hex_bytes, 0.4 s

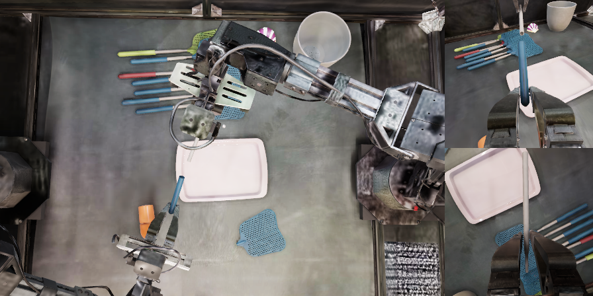R -4 688 143, -10 96 -27, -94 0 35, 7. L -79 740 -59, 33 29 90, 94 0 -34, 11. Camera 854, 4 99 10, 100 -4 0

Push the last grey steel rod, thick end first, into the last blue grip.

80280A7F87F98017FFFFF8207FC8407F2806808FFF
